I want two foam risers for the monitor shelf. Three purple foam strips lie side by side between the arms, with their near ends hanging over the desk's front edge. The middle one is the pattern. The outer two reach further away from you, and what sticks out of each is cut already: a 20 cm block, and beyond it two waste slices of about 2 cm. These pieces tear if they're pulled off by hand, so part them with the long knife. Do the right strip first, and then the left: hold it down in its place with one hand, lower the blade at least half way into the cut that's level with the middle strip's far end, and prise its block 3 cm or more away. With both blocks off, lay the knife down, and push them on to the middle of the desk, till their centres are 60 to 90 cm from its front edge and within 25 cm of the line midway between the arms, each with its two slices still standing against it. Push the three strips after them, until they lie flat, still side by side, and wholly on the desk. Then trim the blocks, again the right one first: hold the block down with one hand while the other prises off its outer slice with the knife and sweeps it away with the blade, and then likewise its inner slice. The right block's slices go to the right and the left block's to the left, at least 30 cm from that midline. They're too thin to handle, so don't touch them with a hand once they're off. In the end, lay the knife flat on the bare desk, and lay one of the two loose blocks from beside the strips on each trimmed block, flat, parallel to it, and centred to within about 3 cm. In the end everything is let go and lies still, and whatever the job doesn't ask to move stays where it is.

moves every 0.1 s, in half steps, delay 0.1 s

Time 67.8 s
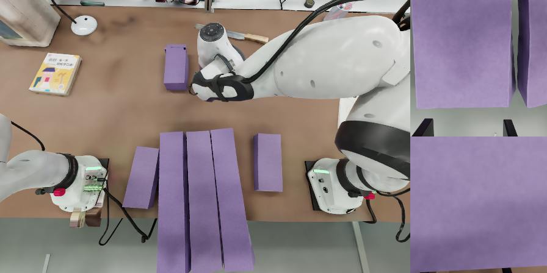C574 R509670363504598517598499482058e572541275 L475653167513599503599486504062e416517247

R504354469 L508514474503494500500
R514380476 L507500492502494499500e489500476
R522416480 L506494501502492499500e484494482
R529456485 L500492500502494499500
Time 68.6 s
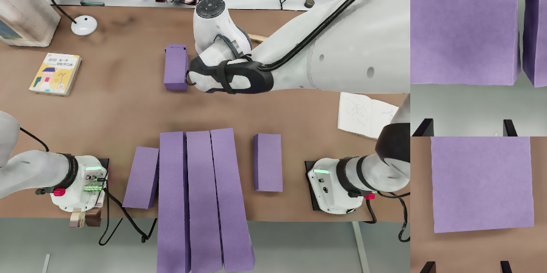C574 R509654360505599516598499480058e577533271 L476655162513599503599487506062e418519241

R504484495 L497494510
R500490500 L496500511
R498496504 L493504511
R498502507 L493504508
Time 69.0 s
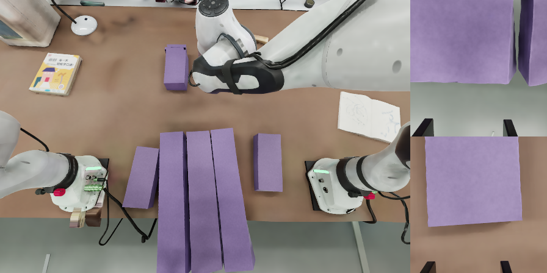C574 R510651359504599517598500480058e579531270 L477654163514599504599486507062e417519241

R496506505 L495504504
R496506505
R496506505
R496506505
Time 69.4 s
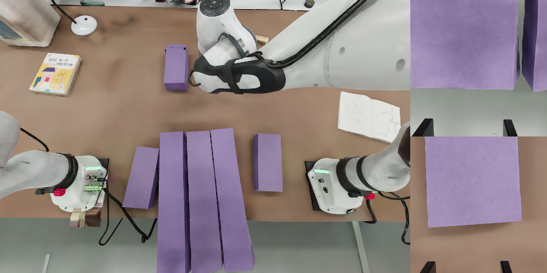C574 R510651359504598517598500480058e579531270 L476655164513599504599486507062e417518241

R496506505
R496506505
R496506505
R496506505
R495504504
R495504504
R495500504
R494498502
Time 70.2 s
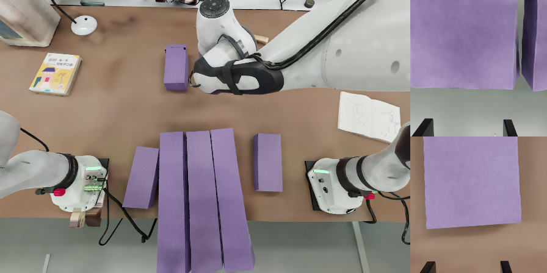C574 R510652359504598517598500480058e579531270 L476655164513599504599486506062e417518241

R494498502
R496498501
hold
R500488487497500500505
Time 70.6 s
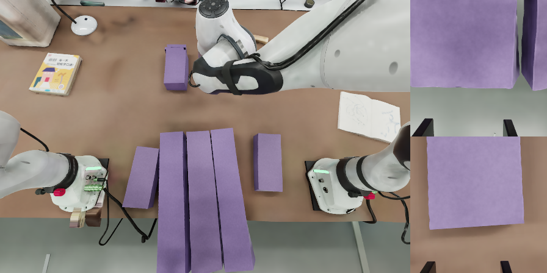C574 R510652359504598518598500481058e578531270 L476655164513599504599486506062e417518241

R502478473497500500505
R505478435497498500506
R512478395496498498500 Le484494482
R521480347493498498500 Le478494479
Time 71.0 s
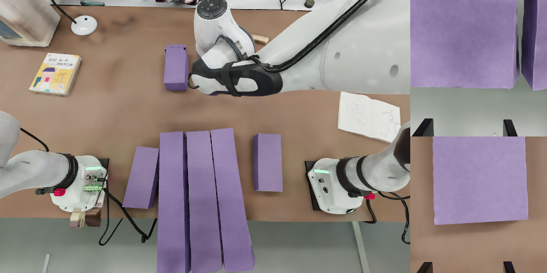C574 R508651357504598518598500482063e579531268 L476655164513599504599487507062e416518240

R534480312492496499500
R543482295490496500500 L497496500
R548482291490494503500 L495496496
R551484291490494503506 L496498501
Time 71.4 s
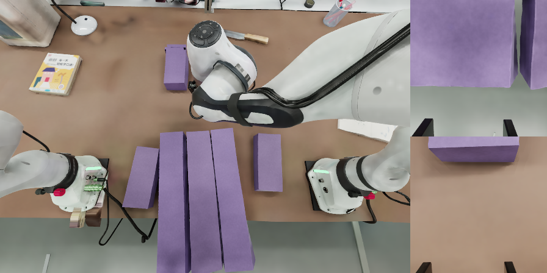C574 R507650331506598517599497485064e584524258 L477654163514599504599486506062e414518238

R553484294490494503506 L498502504e481494482
R553486297490496503508 L498504507e480496480
R551486298490496503500 L500504503
R551488301487494503500
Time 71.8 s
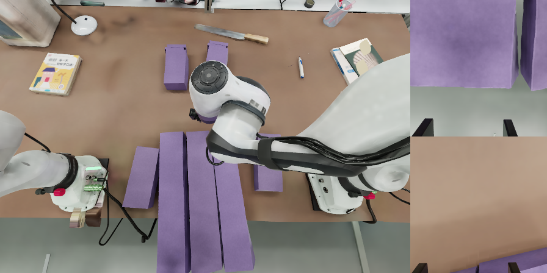C574 R509650303506599516599496488072e594517251 L477655164513599504599486507062e412517236

R549488302487494503500
R549490305487494503500
R548490304488494501500 Le487498487
R547490302488494501506 Le486498485
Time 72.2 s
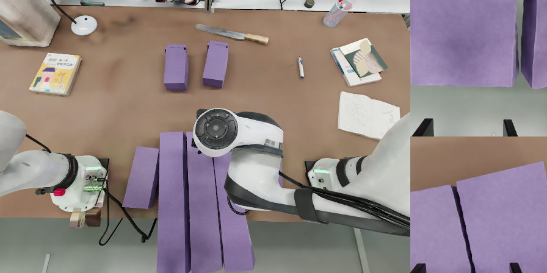C574 R512649275505599514600496491072e602513247 L476654163513599504599486507062e411517235

R548490304488494501506
R547490306488494501508
R548490311489492499500 L496498498
R548488314489492499500
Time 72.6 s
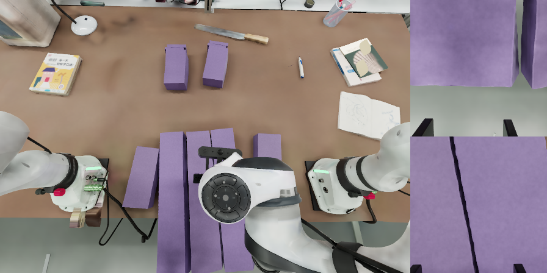C574 R514649247504599511600497495080e606512244 L476655163514599504599486506062e410517234

R548488316490494497500 L501500504
R546486318490496497500 L501502504e486498488
R542484316489496496500 Le486498485
R538484314491496495506
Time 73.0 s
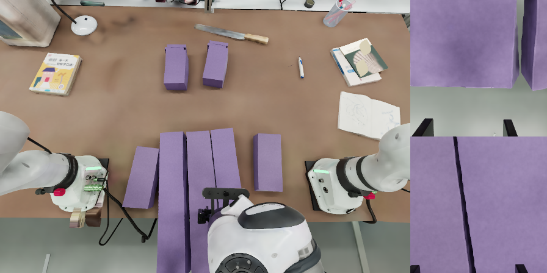C574 R518649220502600509600498500080e608512239 L477655164513599504599487507062e409517233

R534488315489496493506 L498498497
R529498316491496492508
R525508316492498493500
R519528328495500494500
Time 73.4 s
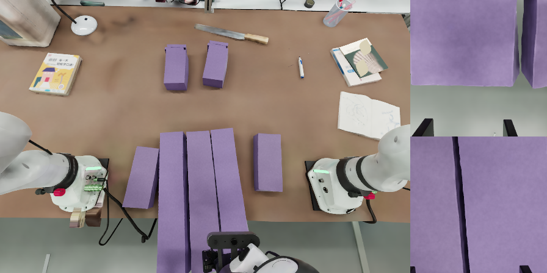C574 R521646193503600505600497504088e608514233 L476654163514599504599486506062e408517232

R515542339497502492500
R512546372498502494500 Le490500490
R507544398498504494500 Le489500489
R507530437498504494500
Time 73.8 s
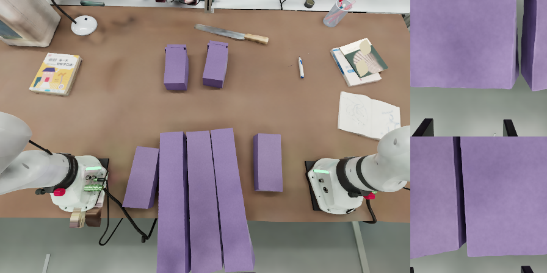C574 R522652172503600505600497505088e605518224 L477655164513599504599487507062e407516231

R507514464498504494500 L498500497
R509502483497504492500
R514494489495504494500
R515492491495504494500
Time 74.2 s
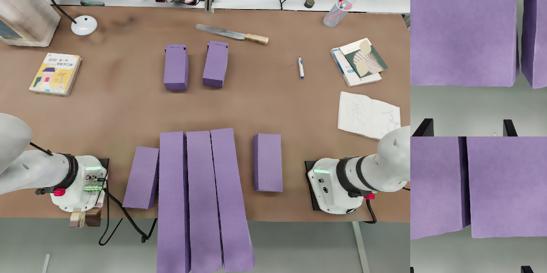C574 R521655169503600506600497505088e603522220 L476655163513599504599486506062e407516230

R517494492495504494500
R515494493496502495500
R512494496
R509494498
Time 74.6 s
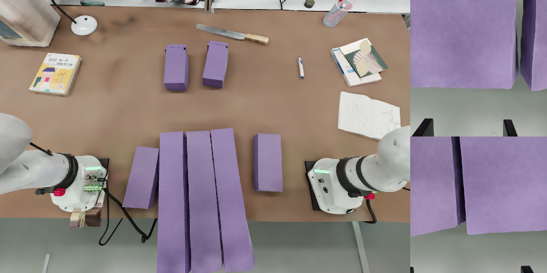C574 R522655168505600504600495503088e603522220 L476655164513599504599486507062e407516230

R507494499
R507494499
R506494501
R506494501
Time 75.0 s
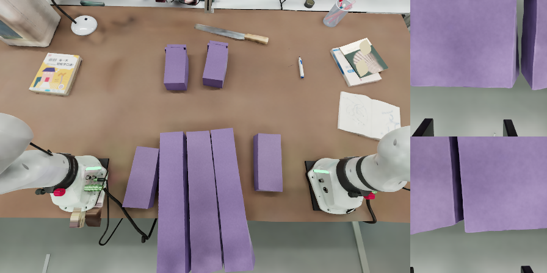C574 R523654167505600504600495503088e603521220 L476655164513599504599486506062e406516230

R504496502
R504498502
R504502505
R504504505
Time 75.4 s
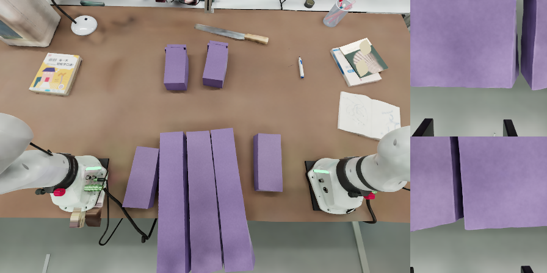C574 R523654167505600504600495504088e603521220 L476655164513599504599486506062e406516230

R504504505
R502502503
hold
hold
hold
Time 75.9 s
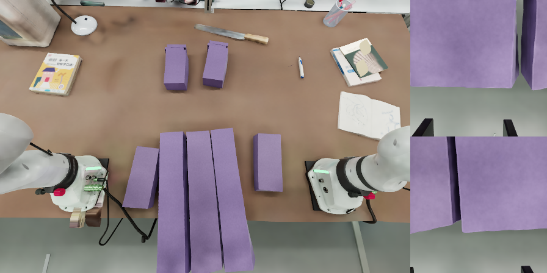C574 R523654168506600504600494504088e603521220 L476655164513599504599486506062e407517230

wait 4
R505520496 L504520495500498500500
R509540493 L508538491500496500500
R509572495 L508570494
R506598498 L508600494
R496598508 L505602504
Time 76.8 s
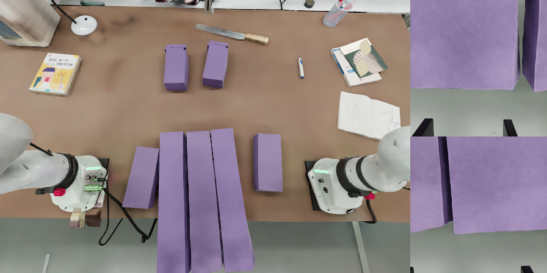C574 R526658168505600503600495504088e603522219 L476659164513599503599487507062e408518228

R488590517 L506594511e530542451
R482564526 L507564525e513526465
R481538535 L507534532
R481520547 L500514543
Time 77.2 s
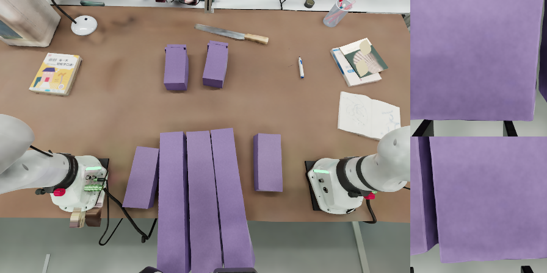C574 R526668171505600504600495504088e600525217 L477670167513599504599486508062e412522225

R482512559 L497506555
R484510578 L493502576
R488506595 L489498594
R491502606 L485496605
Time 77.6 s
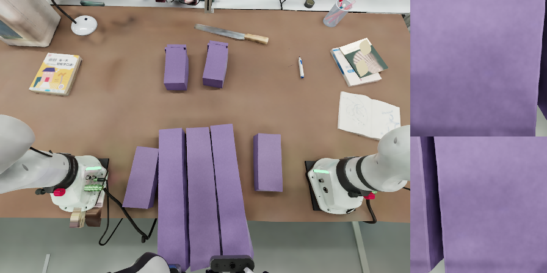C574 R524670180505600504600495504088e598524219 L477671175514599504599486508062e411521226

R492498610 L486494609e479470542
R493496609 L484494611e480470543
R495494608 L485494608
R494494606 L482494605
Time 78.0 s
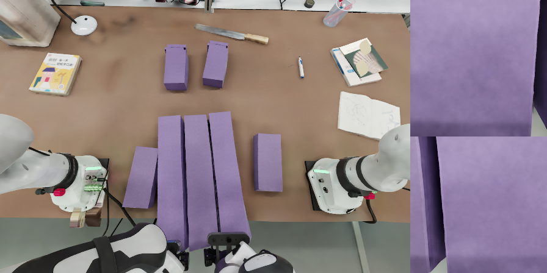C574 R522670195505600504600495504088e598522224 L476671191514599504599486508062e409518231

R495496605 L484494603
R492496605 L484494603
R492496605 L487494604
R492496600 L487494598
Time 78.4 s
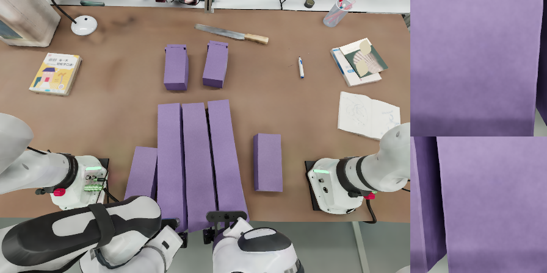C574 R521670210505600504600495504088e597520229 L475671206513599504599486509062e408515237

R492496595 L488492593
R492496577 L490492576
R493496563 L491492563
R495496539 L495492539
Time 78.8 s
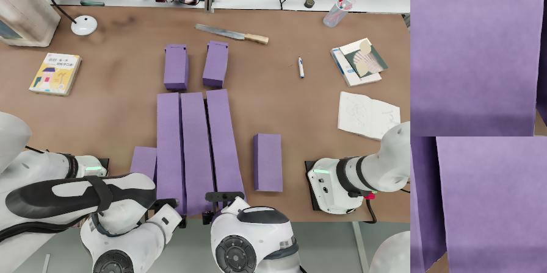C574 R521670222505600504600494504088e597519233 L473671218513599504599486509062e407513241

R496496524 L496494521
R496490495 L499488493
R498484474 L504482472
R498462468 L503462465
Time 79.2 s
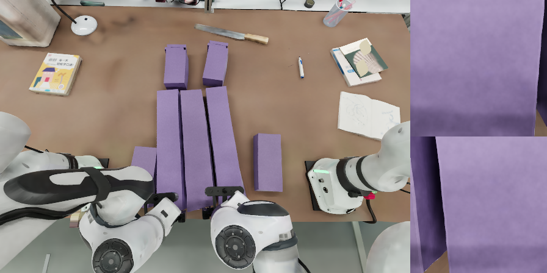C574 R521670224505600504600495504088e598518235 L473671220513599504599486509062e406512243

R500444464 L503442462
R502414470 L503410468
R503388480 L503386475
R502388493 L503386480
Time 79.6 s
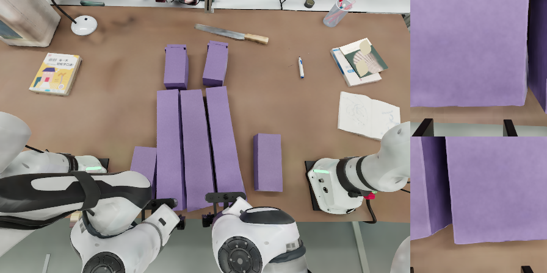C574 R521663219504600502600495505088e601516236 L473664216514599504599486508062e401510245

R500398500 L500396487
R499434506506500498500 L498430491
R499466508509500498500 L498464494
R499490511509500498500 L496488495
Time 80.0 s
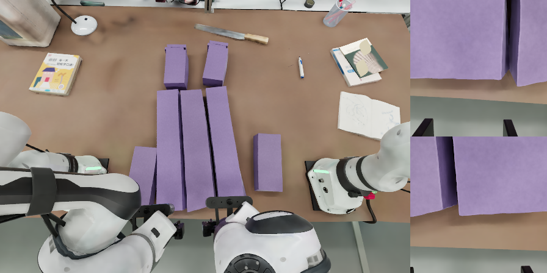C574 R521649217505600500600495505088e609511242 L474650214515599503598485509062e390506251

R497502512509502498500 L495500496
R497502512509502498500 L495502496
R496502511509502498500 L496500495
R495500509509502498500 L499500496
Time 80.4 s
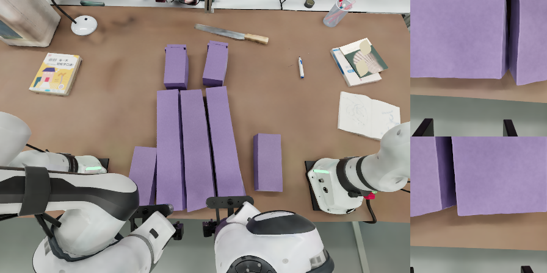C574 R521649218505600501600495505088e610510243 L473650214514599504599486508062e389506252

R494500505507502499500 L503498498
R491500502 L507498499
R490500497 L510498500
R490500497 L508498501
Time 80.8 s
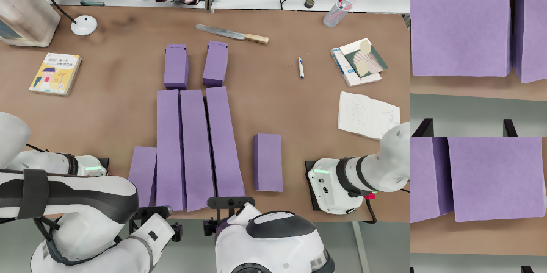C574 R522648218505600504600495504088e610510242 L473650214513599504599486508062e389506252

R492502499 L507500502
R493504501 L504502502
R496506501 L503502500
R498506501
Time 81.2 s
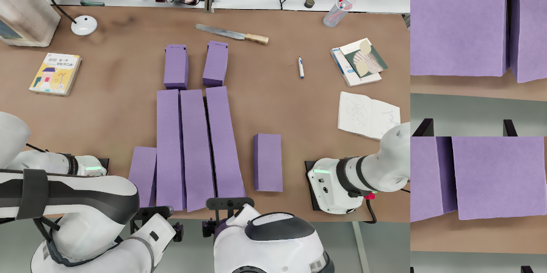C574 R521648218505600504600495504088e609510242 L473649214513599504599486508062e389506252

R498504501
hold
hold
hold
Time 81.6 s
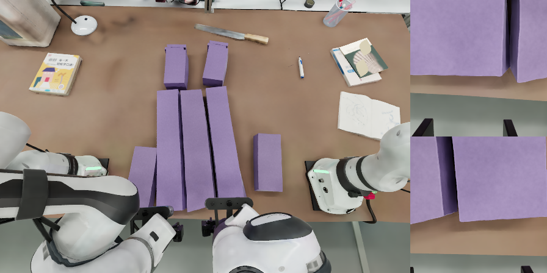C574 R521649218506600504600494504088e609511242 L473649214513599504599486508062e389506251

hold
hold
hold
hold
hold
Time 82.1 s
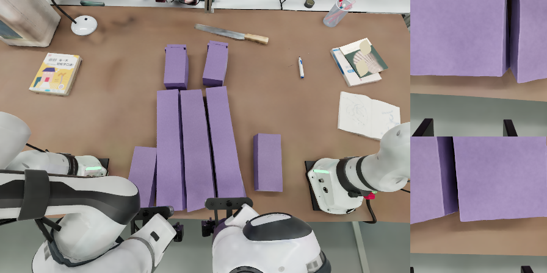C574 R521649218505600504600494504088e609511242 L473649214513599504599486508062e389506251

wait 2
R507496522 L504500515
R511494544 L508500529
R520490588 L512500551
R533486624 L514500567502504499500
R547478656494496499500 L519498589502504499494
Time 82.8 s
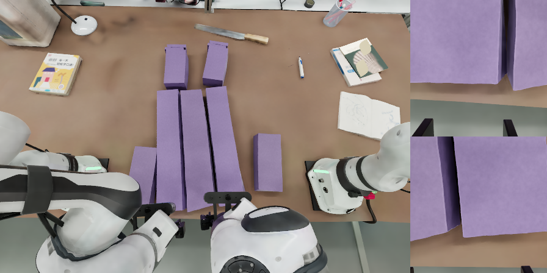C574 R520649227506600507600494502088e609510244 L475649218513599505599487509062e390506252

R557470668493496501500 L518498602502506499494
R562466672491496502500 L518498615500506497491
R566466667490496503500 L517498621500506497500
R565468662491496505500 L517496621502506496494
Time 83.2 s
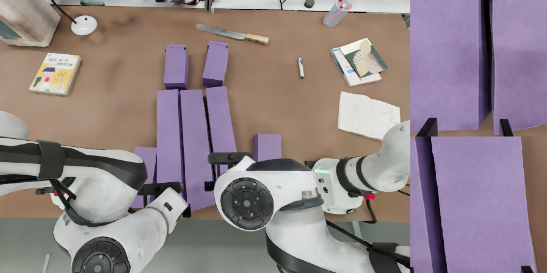C574 R524647255507600507600493502088e614508253 L480650234512599506599487507053e390506255

R565470659492494503500 L516494619501506494500
R561472657492494503500 L517494613501508494494
R560474656492494503500 L517494613501508494500
R557476656494496502500 L517494613501508494494
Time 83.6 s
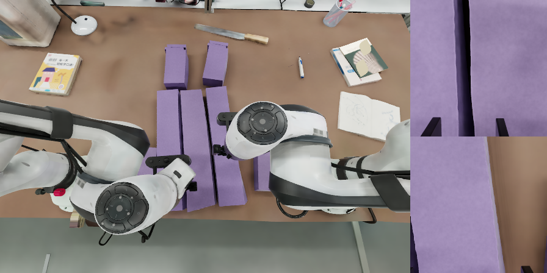C574 R530644279506600506600493502088e620506261 L484649249513599507599487505048e391506258

R556476657494496502500 L520496614502508496500
R550478643494494502500 L524496613500506497495
R542478632494494502500 L529496612500506497500
R535478627499484506500 L533498614502506496494
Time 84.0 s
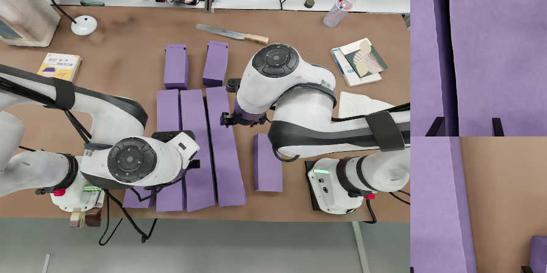C574 R538641307506600505600494503088e623506266 L487648269514599507599486502041e392506261

R530482626502476509500 L534502616502506496500
R528488640504466512500 L534504616502506496494
R527492659508462517500 L535504617503506498500
R527496672509460518500 L536504619503506498494
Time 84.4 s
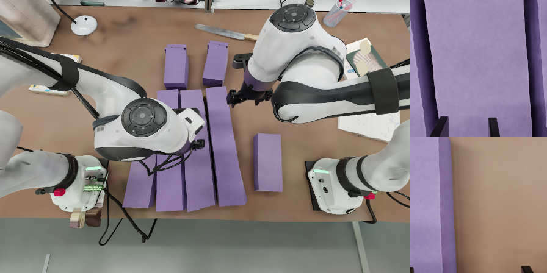C574 R544638328500600508599498516088e624506268 L490648286515599507599485500035e396507263

R526500677509460518500 L537502620505504496500
R524504681511460517500 L537502620504504499494
R524508684514460515500 L535502620504504499500
R522510688515460513500 L535502620504506499495e547520532
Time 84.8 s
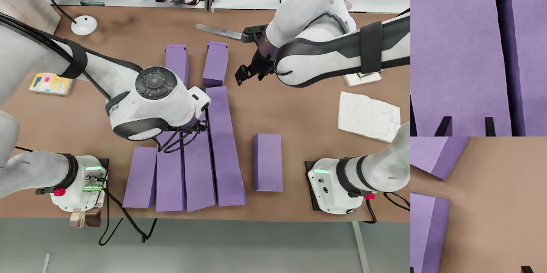C574 R549636354488599510593508536088e620508272 L495648303516598508599484498029e402509265

R523512690514462512500 L533502621504506499500e547522534
R518512691514462512500 L533502618503506500494
R517514689513460513500 L532500617
R516514687511460514500 L537500613503506500494
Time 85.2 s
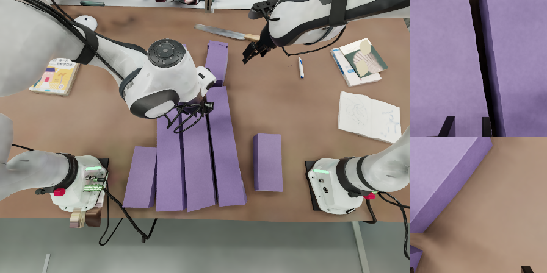C574 R555636381479597515584510554088e609513279 L499648321517598510599484496023e408512270

R515512686511460517500 L539500612502506499500
R516514685509460518500 L539502612502506499494
R518514683509458521500 L537504613502506499500
R519518662509462521500 L537502616503506500494
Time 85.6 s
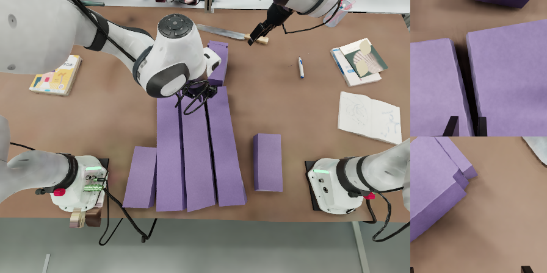C574 R561636406470594514570512570088e604522293 L503647338518598510598483493017e414516275

R517520643510464520500 L539502616503506500500
R515522617516470528494 L539500616503506500495
R512522600523474536494 L542500617502506499500
R525524592532474548486 L541502618502506499494
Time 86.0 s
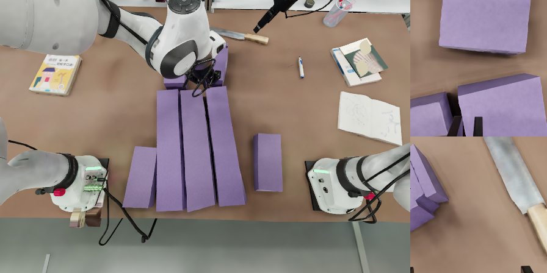C574 R566638425459590514557513581083e606531307 L507647355518598511598483491011e420522282

R543526588540474555492 L542502619502506499500
R559528586545474561484 L540502621502506499494
R567532580548474562491 L543500621502506499500
R554530570545476559486 L543500621502506499494
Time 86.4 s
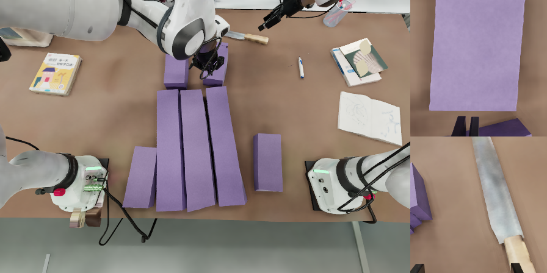C574 R572643433437575521543511590070e614536316 L511647370518598512598483489006e424528289

R539530563543480555493 L543500621502506499500
R521532560532488541492 L541502615503506498495e525578569
R508536557523494530500 L539504609503506498500
R490554553516498518500 L532512597503506500500
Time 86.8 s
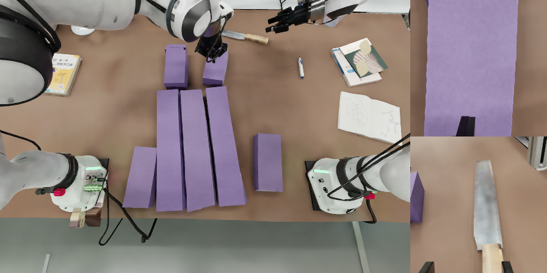C574 R582649439418553523530504595058e625545326 L516648388519597511598482488000e428539299

R475570550513500513500 L522516587
R467574543510502510500 L517518571
R467572539509504508500 L513516556
R480548536509506508500 L511508537
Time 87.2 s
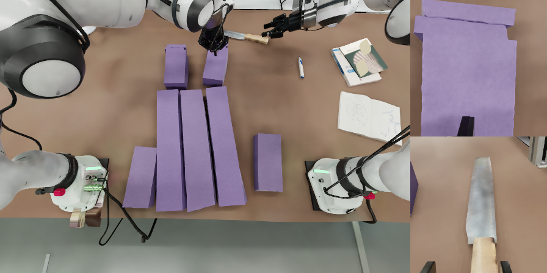C574 R578660442417551522527503596058e626554330 L517651399519598511598482487000e430547305

R491524535508508507500 L509500521
R497504532508508507500 L507494512
R500494530509508505500 L505492506
R502492529508508507500 L502492506
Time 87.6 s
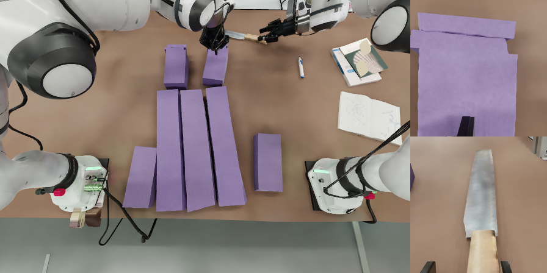C574 R577663443416550522526503596058e626559332 L519652401519597511598482487000e431551307

R502496526508508507500 L501492507
R503500520506506505500 L499494506
R503504513505504504500 L498498507
R501504507 L496500505
